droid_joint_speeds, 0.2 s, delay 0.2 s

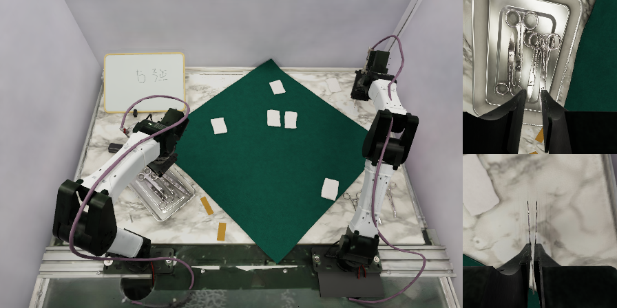R joints -13 141 122 -30 2 2, 593 -444 51, 63 -18 -76, -27 -96 0, 7. L joints -23 82 63 -64 -27 -74, 252 250 110, 27 38 -89, 80 -60 -1, 22. Camera -172 45 946, 49 -1 -87, -1 -100 1

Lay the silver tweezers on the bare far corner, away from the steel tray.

[0.00, 0.01, -0.09, 0.11, 0.00, 0.00, 1.00, 0.00, 0.00, 0.00, 0.00, 0.00, 0.00, 0.76]
